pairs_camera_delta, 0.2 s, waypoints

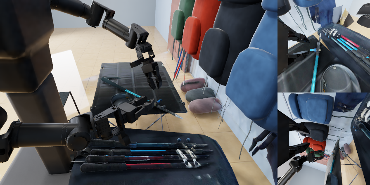R 45 35 733, 74 -39 55, -65 -21 73, 39. L 104 -33 969, 34 93 17, -67 11 73, 34. Camera 627, 0 -83 -56

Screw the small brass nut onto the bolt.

done
